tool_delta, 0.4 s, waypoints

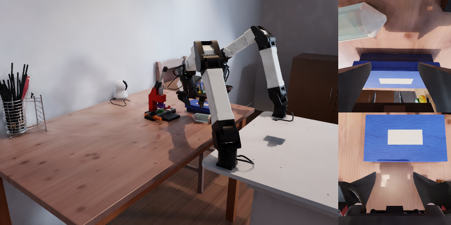R 244 443 1504, -29 86 -42, -82 0 57, 69. L 135 444 1377, 29 86 42, -83 1 56, 69. Camera 502, 0 33 94, 100 -1 0

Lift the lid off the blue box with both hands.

R501501517500500500501 L500500517500500500501
